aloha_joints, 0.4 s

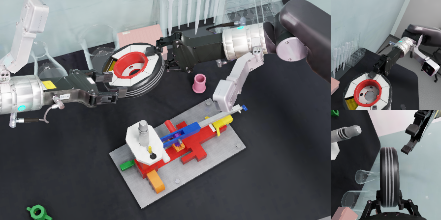R joints 87 34 -97 -58 9 -48 16, 582 -9 290, 21 92 -32, 30 25 92, 30. L joints -76 47 63 -77 -66 46 -54, 518 87 335, 16 -87 -46, -87 -35 36, 46. Camera 93 86 1089, 42 -10 -90, -23 -97 0
[-1.318, 0.828, 1.108, -1.345, -1.157, 0.800, -0.938, 0.66, 1.511, 0.599, -1.691, -1.014, 0.149, -0.837, 0.280, 0.43]

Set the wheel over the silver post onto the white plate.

[-1.134, 1.043, 1.113, -1.464, -1.164, 0.604, -0.960, 0.65, 1.506, 0.642, -1.686, -1.082, 0.115, -0.816, 0.237, 0.00]
